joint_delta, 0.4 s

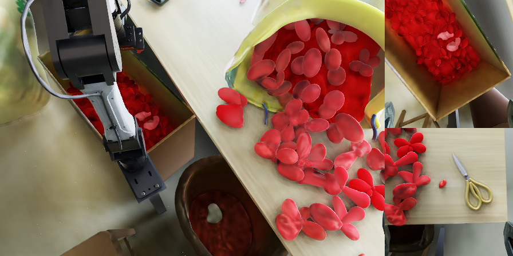R joints -12 76 98 -84 -6 -11, 273 -270 313, 47 1 -88, 1 -100 0, 98. L joints 69 96 60 -41 0 3, 121 544 57, 8 21 -97, 92 -40 -1, 98. Camera 6 -60 753, 22 36 -91, 86 -51 0

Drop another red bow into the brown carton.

L309354560307491492501
